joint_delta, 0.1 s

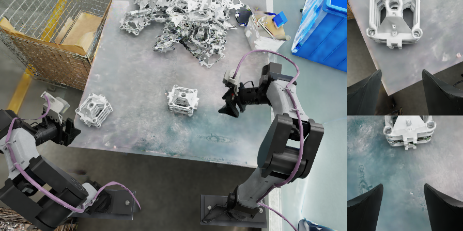R joints -12 108 77 -57 -55 -82, 362 -182 111, 19 80 -57, 96 -27 -7, 59. L joints 51 80 50 -48 49 72, 238 359 110, 67 -36 -64, -46 -89 2, 58. Camera -24 -14 875, 39 2 -92, 5 -100 1

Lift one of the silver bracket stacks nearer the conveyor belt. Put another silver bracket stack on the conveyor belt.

R509534512512452446499 L506507479524532516499
